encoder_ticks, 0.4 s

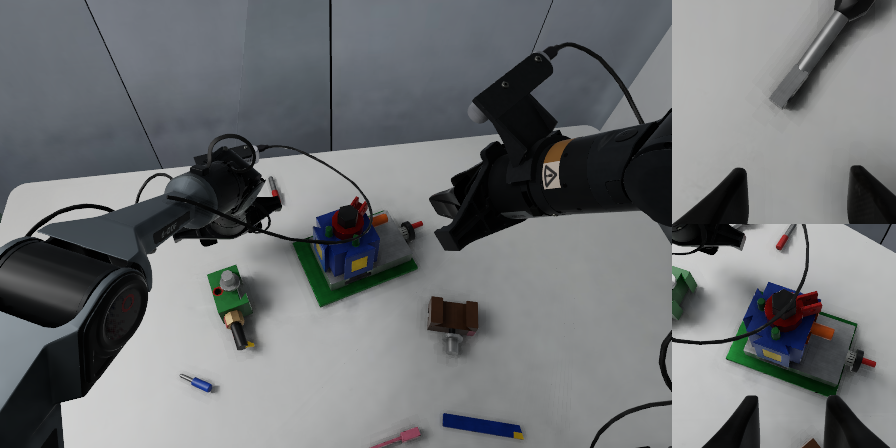R joints 38 74 -70 -4 52 3, 283 -111 326, 52 36 -77, 58 -82 1, 28. L joints -25 125 -87 27 47 -60, 443 169 69, 30 20 -93, 30 -95 -11, 45. Camera 10 48 710, 55 -8 -83, -14 -99 0
2477,2892,1255,2005,2636,2083,28,1760,3466,1062,2350,2579,1370,45

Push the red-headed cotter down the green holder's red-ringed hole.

2477,2892,1255,2005,2636,2083,29,1685,3527,1033,2582,2477,1134,44
